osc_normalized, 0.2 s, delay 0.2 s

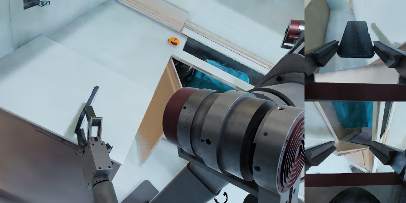R -62 -430 -16, 5 -77 -64, 4 -64 77, 82. L 331 375 100, 89 -44 -11, -4 18 -98, 80. Camera 42 669 621, 28 -69 -66, -70 -62 35

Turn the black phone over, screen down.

[0.000, 0.000, 0.000, 0.000, 0.000, 0.000, -1.00, 0.004, -0.005, 0.003, 0.567, -0.276, -0.069, 0.05]
